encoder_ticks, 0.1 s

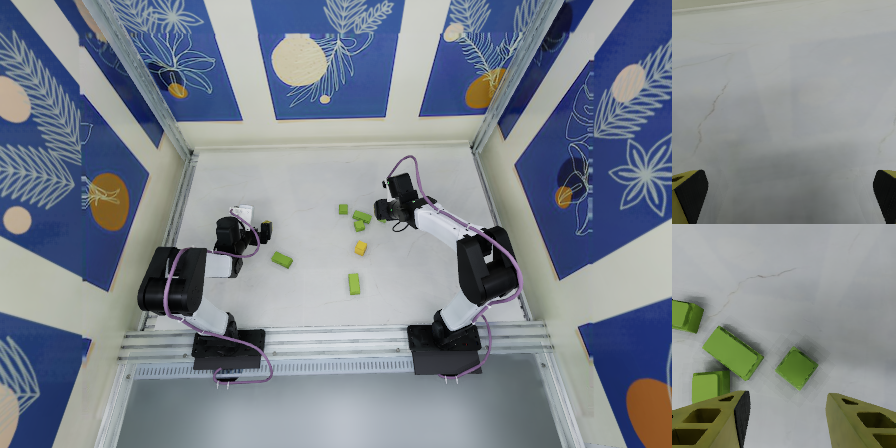R joints 21 93 58 -19 4 12, 394 -174 98, 57 14 -81, 14 -99 -7, 41. L joints -4 90 21 40 3 4, 378 273 65, 87 -10 -49, -14 -99 -4, 93. Camera -167 -5 965, 51 0 -86, -2 -100 -1
2281,3110,2709,1834,2089,2181,41,2006,3076,2290,2504,2083,2095,93

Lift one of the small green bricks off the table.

2331,3222,2913,1555,2099,2237,40,2006,3076,2290,2504,2083,2095,93
